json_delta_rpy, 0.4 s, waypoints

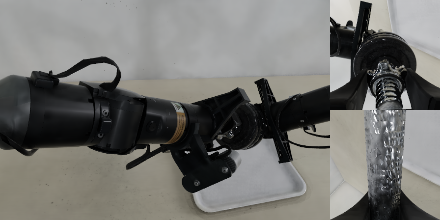R 340 -173 135, 31 68 -67, -84 -14 -53, 21. L 280 -110 203, 46 -69 -55, 9 65 -75, 46. Camera 7 -10 487, 75 0 -66, -2 -100 -2

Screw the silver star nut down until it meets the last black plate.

{"right": {"position": {"x": 3.8, "y": 3.6, "z": 11.7}, "rotation": {"roll": 1.5, "pitch": -1.1, "yaw": 0.0}, "grip": 0.00}, "left": {"position": {"x": 3.6, "y": -1.6, "z": 1.3}, "rotation": {"roll": 54.9, "pitch": -29.3, "yaw": -58.2}, "grip": 0.41}}
